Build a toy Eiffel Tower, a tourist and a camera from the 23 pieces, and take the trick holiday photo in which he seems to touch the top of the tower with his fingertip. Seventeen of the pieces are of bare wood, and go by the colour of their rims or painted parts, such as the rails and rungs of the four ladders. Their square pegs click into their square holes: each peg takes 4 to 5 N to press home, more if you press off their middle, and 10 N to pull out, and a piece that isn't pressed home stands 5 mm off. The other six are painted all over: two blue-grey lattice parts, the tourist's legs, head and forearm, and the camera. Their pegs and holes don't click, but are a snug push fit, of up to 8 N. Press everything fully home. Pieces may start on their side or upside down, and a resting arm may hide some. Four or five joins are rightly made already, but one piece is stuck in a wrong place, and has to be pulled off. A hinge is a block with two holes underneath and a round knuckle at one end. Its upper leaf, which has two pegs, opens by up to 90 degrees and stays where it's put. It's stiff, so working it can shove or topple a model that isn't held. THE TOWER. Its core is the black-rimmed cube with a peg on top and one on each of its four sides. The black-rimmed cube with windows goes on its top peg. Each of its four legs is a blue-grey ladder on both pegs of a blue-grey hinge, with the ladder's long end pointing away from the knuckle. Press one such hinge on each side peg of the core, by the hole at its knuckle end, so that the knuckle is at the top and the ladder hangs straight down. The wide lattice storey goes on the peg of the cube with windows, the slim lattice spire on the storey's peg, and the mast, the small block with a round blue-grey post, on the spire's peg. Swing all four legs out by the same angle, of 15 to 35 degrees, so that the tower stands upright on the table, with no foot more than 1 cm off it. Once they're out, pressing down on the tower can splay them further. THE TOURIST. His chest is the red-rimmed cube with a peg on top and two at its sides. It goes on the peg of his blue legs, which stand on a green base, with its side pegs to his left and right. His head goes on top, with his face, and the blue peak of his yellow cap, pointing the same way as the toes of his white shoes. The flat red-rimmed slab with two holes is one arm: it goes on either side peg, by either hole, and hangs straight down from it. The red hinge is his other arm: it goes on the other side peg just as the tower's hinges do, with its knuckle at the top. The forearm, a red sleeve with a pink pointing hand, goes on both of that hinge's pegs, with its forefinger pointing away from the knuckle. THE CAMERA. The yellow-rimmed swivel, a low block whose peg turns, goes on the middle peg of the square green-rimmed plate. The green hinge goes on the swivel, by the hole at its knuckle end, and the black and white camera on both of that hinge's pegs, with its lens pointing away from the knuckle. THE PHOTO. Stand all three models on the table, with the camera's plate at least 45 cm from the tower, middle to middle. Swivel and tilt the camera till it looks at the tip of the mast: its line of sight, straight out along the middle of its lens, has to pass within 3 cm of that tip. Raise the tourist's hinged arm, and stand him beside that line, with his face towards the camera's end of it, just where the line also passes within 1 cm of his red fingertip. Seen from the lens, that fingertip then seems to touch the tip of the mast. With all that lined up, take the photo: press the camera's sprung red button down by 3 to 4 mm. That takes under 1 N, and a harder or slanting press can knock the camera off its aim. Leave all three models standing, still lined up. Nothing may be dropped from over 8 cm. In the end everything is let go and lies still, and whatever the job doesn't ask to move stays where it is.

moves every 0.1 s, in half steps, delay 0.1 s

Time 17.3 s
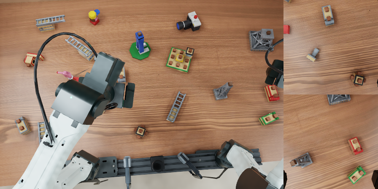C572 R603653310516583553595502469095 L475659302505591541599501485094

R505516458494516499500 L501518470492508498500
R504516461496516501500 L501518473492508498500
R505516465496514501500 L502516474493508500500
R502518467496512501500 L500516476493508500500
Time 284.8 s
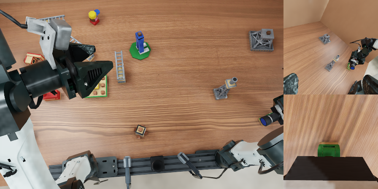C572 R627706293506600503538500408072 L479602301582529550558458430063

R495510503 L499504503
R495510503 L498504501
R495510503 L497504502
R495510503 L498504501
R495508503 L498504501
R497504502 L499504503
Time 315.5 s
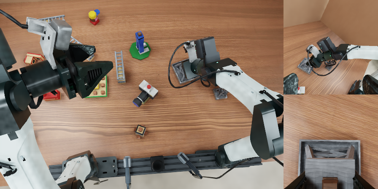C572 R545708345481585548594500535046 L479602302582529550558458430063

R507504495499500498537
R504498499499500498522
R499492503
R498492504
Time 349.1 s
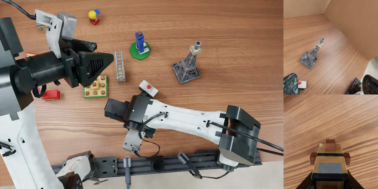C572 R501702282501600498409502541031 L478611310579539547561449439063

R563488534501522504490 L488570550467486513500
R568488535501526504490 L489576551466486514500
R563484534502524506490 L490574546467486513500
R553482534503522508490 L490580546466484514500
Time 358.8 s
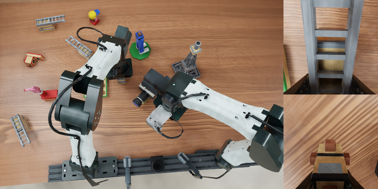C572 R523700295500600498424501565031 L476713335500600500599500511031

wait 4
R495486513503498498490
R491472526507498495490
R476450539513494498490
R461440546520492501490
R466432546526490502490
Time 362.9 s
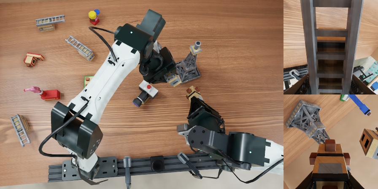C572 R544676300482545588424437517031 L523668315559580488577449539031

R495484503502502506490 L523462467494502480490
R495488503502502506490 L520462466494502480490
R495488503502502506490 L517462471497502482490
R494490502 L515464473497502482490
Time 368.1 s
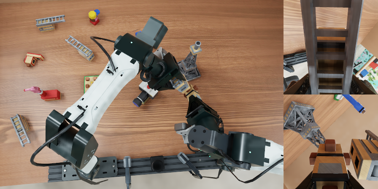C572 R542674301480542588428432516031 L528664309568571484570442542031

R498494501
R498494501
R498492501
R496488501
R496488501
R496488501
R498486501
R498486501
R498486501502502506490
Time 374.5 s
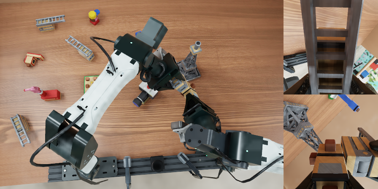C572 R538671301479541589430430516031 L528665309568572485570442542031

R488452501505500518490 L511522488492504503490
R494462502505500514490 L509516492494504502490
R497468502505500511490 L505510494496502501490
R497474502506502508490 L505508497
R499480503503502505490 L504504499497500499490
R501480504503502505490 L503502501
R502486503 L501498502499500498490
R505490504503502501490 L499494503
R507494503 L499492503501500497490
R504492502 L501492502
R504492502 L503492501
R504492502 L503492501
R504492502 L501492502
R504492502 L503492501
R504492502 L503492501
R504492502 L503492501
R504492502 L503492501
R505492504 L503492501
R505492504 L503492501
R504492502 L503494501
R504494502 L501494502
R504494502 L501494502
R504494502 L502496499503498501490
R504494502 L502500496508494504490
R504494502 L502500496513490508490
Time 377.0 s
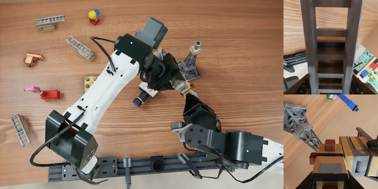C572 R539671301479541589431429516031 L528665309568572485570442542031

R503496501 L498500497517486510490
L496504498519484514490
L495504496517484515490
L493506497517482515490
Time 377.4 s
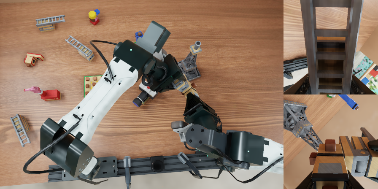C572 R539670301479540589431430515031 L528664309566575496570441541031

L493506497517482515490
L493506497516482513490
L493506497516484513490
L493506497512486511490
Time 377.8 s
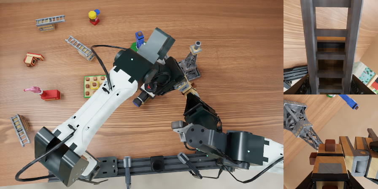C572 R539670301479540589431430515031 L528663309561579507570441541031

L494506499508490509490
L494508499506492505490
L494508499503496505490
L493508497502496503490
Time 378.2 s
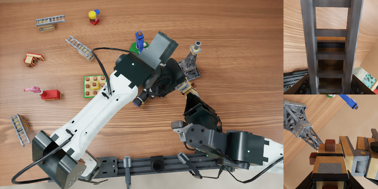C572 R539670301479540589431429516031 L528663309560580511570442541031

L496508498
L496508498
L496508498
L495508496
L496508498
L496506498
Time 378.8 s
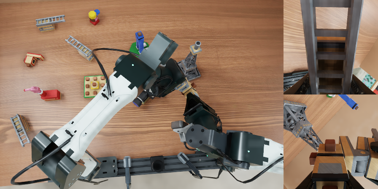C572 R539670301479540589431429516031 L528663309560579512570442542031

L496506498
L496506498
L496506498
L496506498
L499504498
L500500500500500500490
L500500500499502498538
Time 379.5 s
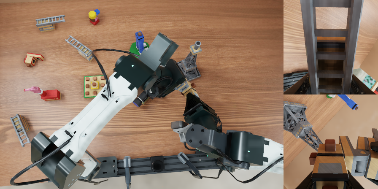C572 R539670301479540589431429516031 L528663309559580512570442542038

L500500500499502498538
L501500502500500500523
hold
hold
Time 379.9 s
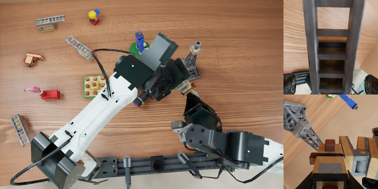C572 R539670301479540589431429516031 L528664308559580512570442542068

hold
L490478502501502497500
L478456503503502493500
L466434500504504492500
L455412502512504489500
L443436498518502495500
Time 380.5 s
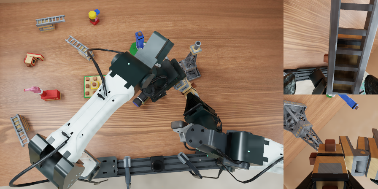C572 R539670301479540589431429516031 L522660307557582510570445546068

L434470497522500500500
L425504494520498508500
L444518500512498511500
L440520505515498514500
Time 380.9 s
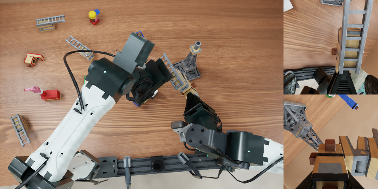C572 R539670301479540589431429516031 L512657305556581518570442542068

L429522503516496516500
L412524500519496516500
L408520498519496516500
L408524498518498519500
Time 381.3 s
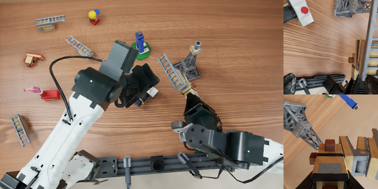C572 R539670301479540589431429516031 L498661304549583526572444542068

L410526497516498520500
L438520499513502515500
L438518499513502515500
L427522497511500516500
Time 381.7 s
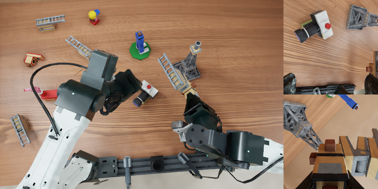C572 R539670301479540589431429516031 L487664303543585532574447541068

L413526494511498519500
L411526494510500522500
L412528493510502522500
L412530493509504523500
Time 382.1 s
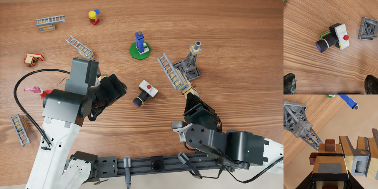C572 R539670301479540589431429516031 L474668302535586537576451543068

L441520495507506517500
L441518495505508518500
L431522492505506518500
L419526488504504519500
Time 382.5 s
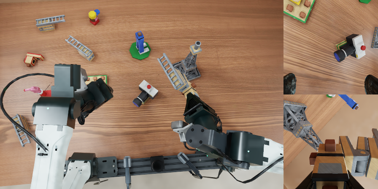C572 R539670301479540589431429516031 L461672300525588540579457545068

L418526486504506519500
L416526488503508522500
L416528488502508520500
L445518492501510516500
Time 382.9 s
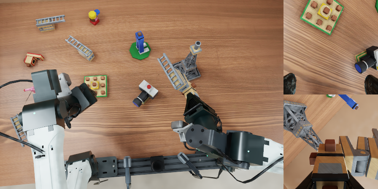C572 R539670301479540589431429516031 L448676298516590541580464547068

L447518490500512514500
L435522491499508516500
L419528488497506517500
L444522493497508514500
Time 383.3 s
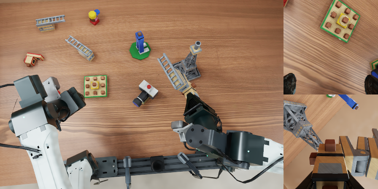C572 R539670301479540589431429516031 L438678296509591541582470548068

L442522494496510515496
L431524492496508515500
L414526489494506516500
L442522489496508512500
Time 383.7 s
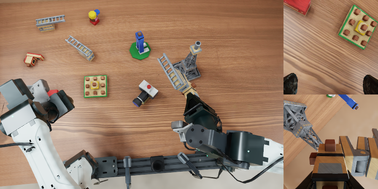C572 R539670301479540589431429516031 L426682295503592538583476550065

L442522489495508513500
L432522489495506513500
L415528486492504513500
L442520489492506510500
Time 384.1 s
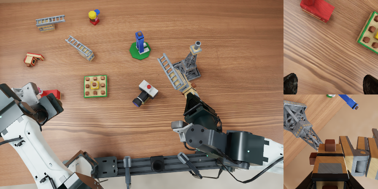C572 R539670301479540589431429516031 L417685293499593536584481551065

L440516491494508512500
L427514492495506513500
L407518489493504515500
L432506493496504512500
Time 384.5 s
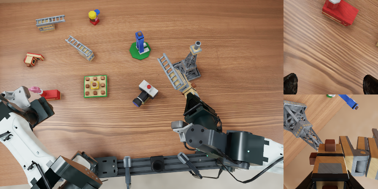C572 R539670301479540589431429516031 L408690291496595531584486552065

L429502496495506513500
L418502494495504513500
L401510491493504515500
L402514488492504513500
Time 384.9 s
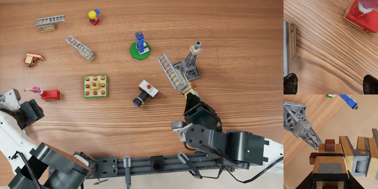C572 R539670301479540589431429516031 L397693289493596528584491553065

L407512489492504513500
L418508491492504513500
L431502492494504512500
L443506495496504508500
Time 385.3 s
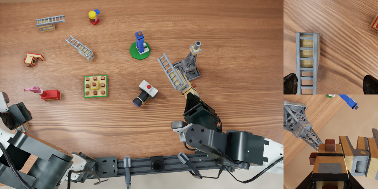C572 R539670301479540589431429516031 L386696287490597523585496553064

L450508498497504507500
L457510501497504507500
L461508500500504507500
L464504501500502507500
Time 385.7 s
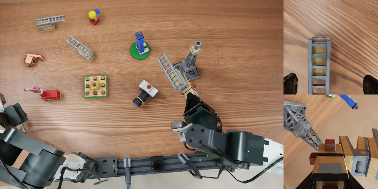C572 R539670301479540589431429516031 L382699287489597522585498552064

L468500500
L475504503
L476506507
L478510508
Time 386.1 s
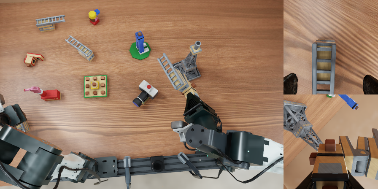C572 R539670301479540589431429516031 L380700288487597522585500552064

L483510504
L488508504
L491506501
L490506500
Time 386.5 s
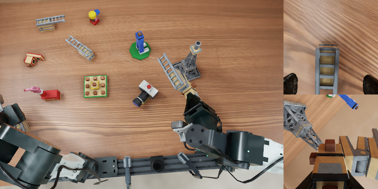C572 R539670301479540589431429516031 L379701288486597522585500552064

L490506500
L490506500
L491506501
L491506501
L493504500
L491500501
L493502500
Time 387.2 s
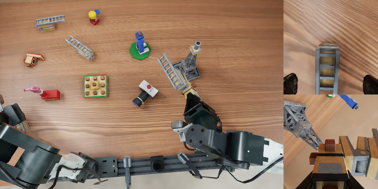C572 R539670301479540589431429516031 L379702288486597522585500552064

L491502501
L491502501
L494502502
L494500502
L493500500
L493500500
L493500500
L489512498
L485524496498504501500
L488538501
L497542502
L504536502
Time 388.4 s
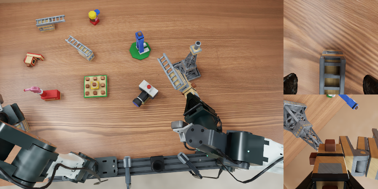C572 R539670301479540589431429516031 L376705289485596522586502552064

L507532503
L504528502
L507530503
L507530503
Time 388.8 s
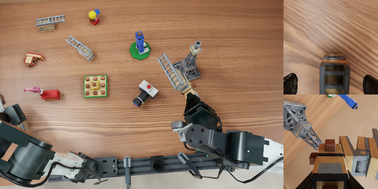C572 R539670301479540589431429516031 L376709290485596522586502551064

L508524502
L508522502
L507522503
L504520499
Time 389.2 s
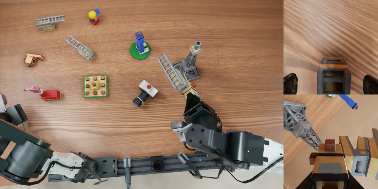C572 R539670301479540589431429516031 L375711290485596522586502551064

L505516497
L505512497
L505510497
L505510497
L505510497
L505510497
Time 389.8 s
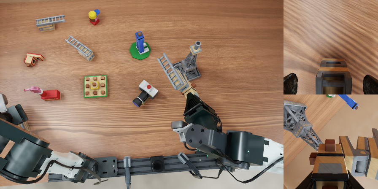C572 R539670301479540589431429516031 L376712290486597521586502551064

L503506498
hold
hold
hold
L500502500502500499460
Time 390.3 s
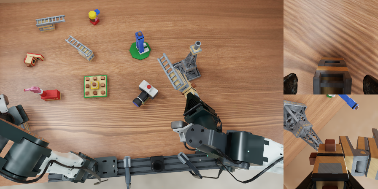C572 R539670301479540589431429516031 L376712290486597521586501551064

L500502500502500499460
L500502500502500499473
L501500502502500499485
L502502503502500499486
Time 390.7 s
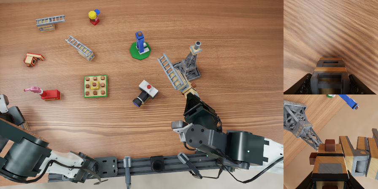C572 R539670301479540589431429516031 L376712290486597521586501551031

L502500503502500499486
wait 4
R498494497497500507490
R497490492495500513490
R498484490492500523490
R494476485490500534490
R491474484485502545490
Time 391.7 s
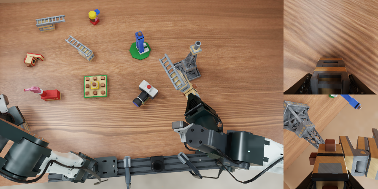C572 R540671301480541589434427519031 L376712290486597521586501551031

R490474485479504551490
R488476486476506553490
R484480487474506554490
R482480488474506557490
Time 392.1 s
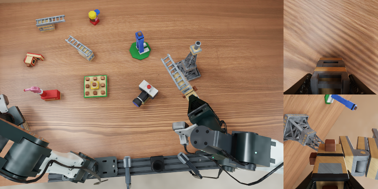C572 R539670299474545585449418527031 L376712290486597521586501551031

R482480488472506558490
R479480488472504558490
R474478487472504558490
R471478486472504558490
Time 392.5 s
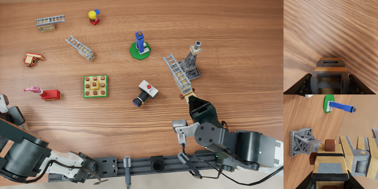C572 R538671298467548581470413539031 L376712290486597521586501551031

R472478488469504558490
R472476488469504558490
R471474486469502558490
R468474486469502558490 L495474503502500503490
